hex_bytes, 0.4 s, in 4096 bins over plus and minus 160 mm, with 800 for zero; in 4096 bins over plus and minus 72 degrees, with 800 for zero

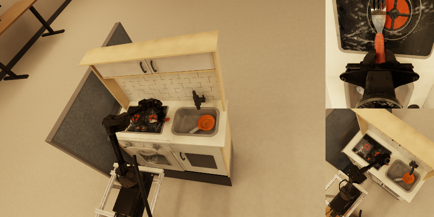R -296 868 633, 0 100 0, 15 0 99, 20. Camera 890, -26 75 61, 95 32 0

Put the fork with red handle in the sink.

7558156D77FE7E67BBFFF
